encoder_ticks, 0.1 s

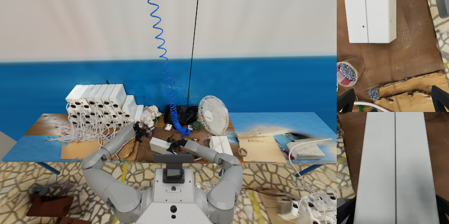R joints -52 -35 82 87 -47 -27 18, 594 41 149, 24 67 -70, 94 -35 -1, 89. L joints 64 57 -76 -85 -1 6 73, 629 300 253, 3 -22 -98, -94 33 -10, 89. Camera -122 2 1424, 69 3 -72, 1 -100 -3
1454,1644,2986,3035,1516,1741,2252,89,2772,2702,1180,1075,2032,2111,2875,89

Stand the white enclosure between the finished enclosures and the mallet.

1433,1684,2994,3013,1516,1693,2249,90,2757,2737,1187,1069,2057,2077,2864,90
